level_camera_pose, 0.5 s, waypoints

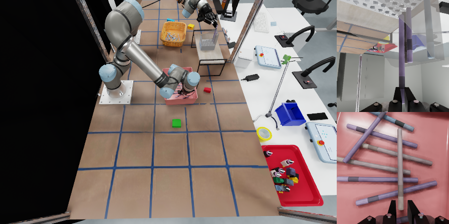R 122 939 695, -8 94 33, 97 0 23, 17. L 360 642 1119, 49 34 -80, 85 0 53, 7. Camera 979, -1 87 49, 100 1 0
R530735424492594533597500523017 L590661530549534420585500553007

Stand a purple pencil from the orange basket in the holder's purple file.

R530736424492594533597500523018 L590663530549534420585500553000
